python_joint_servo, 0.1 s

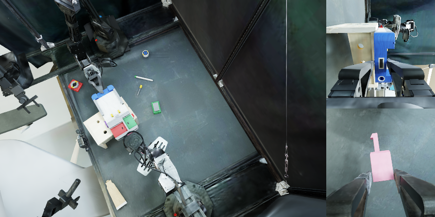R joints 6 -26 45 9 50 -27, -57 -193 134, -16 33 -93, 87 49 2, 26. L joints -56 9 65 114 82 105, -130 146 140, 14 -99 -2, 0 -2 100, 22. Camera -40 -298 1037, 13 27 -95, 90 -44 0
right.servo_j([0.102, -0.447, 0.784, 0.162, 0.867, -0.476])
right.gripper.move(0.026)
left.servo_j([-0.984, 0.152, 1.142, 1.984, 1.424, 1.829])
left.gripper.move(0.022)

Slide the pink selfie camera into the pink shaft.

right.servo_j([0.206, -0.467, 0.791, 0.010, 0.799, -0.191])
right.gripper.move(0.000)
left.gripper.move(0.000)
